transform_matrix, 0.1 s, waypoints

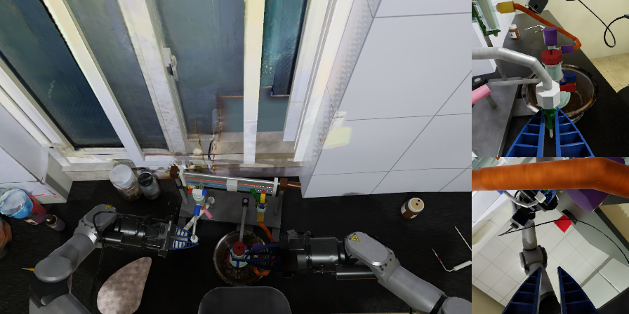R 269 -49 265, 4 98 -20, -68 -12 -72, 18. L 346 118 158, -13 -96 -27, -99 15 -5, 10. Camera 45 -24 1316, 45 1 -89, -1 -100 -2
right matrix: 0.733 -0.680 0.035 0.269 -0.159 -0.121 0.980 -0.049 -0.662 -0.723 -0.197 0.265; gripper: 0.018
left matrix: -0.089 -0.988 -0.127 0.346 -0.256 0.146 -0.956 0.118 0.962 -0.053 -0.266 0.158; gripper: 0.010

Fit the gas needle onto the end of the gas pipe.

right matrix: 0.732 -0.681 0.036 0.270 -0.160 -0.121 0.980 -0.049 -0.662 -0.723 -0.198 0.266
left matrix: -0.090 -0.988 -0.124 0.348 -0.256 0.144 -0.956 0.118 0.963 -0.054 -0.265 0.158; gripper: 0.000
